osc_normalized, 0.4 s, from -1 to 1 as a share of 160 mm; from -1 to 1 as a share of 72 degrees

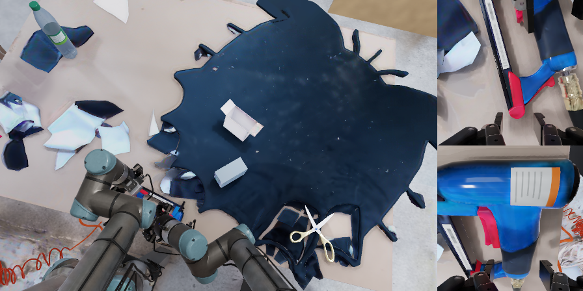R 238 337 46, 8 65 -76, -99 12 0, 60. L 326 443 37, -3 -8 -100, -93 36 0, 42. Camera 274 149 1055, 30 4 -95, 34 -94 7

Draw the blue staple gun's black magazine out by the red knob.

[0.008, 0.028, -0.036, 0.000, 0.000, 0.000, -0.38, 0.001, 0.003, -0.032, 0.000, 0.000, 0.000, 0.05]
